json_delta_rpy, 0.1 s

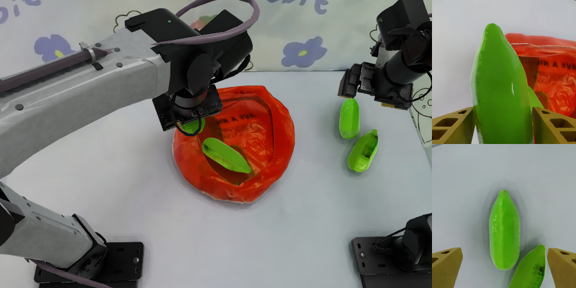R 324 -275 104, 28 -7 -96, -28 -96 -1, 78. L 247 121 167, 35 8 -93, 35 -94 5, 50. Camera -68 85 644, 46 -3 -89, -2 -100 3

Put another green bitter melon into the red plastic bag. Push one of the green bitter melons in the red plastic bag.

{"right": {"grip": 0.84}, "left": {"position": {"x": 2.5, "y": -13.3, "z": -1.1}, "rotation": {"roll": -1.2, "pitch": -0.4, "yaw": 2.8}, "grip": 0.42}}
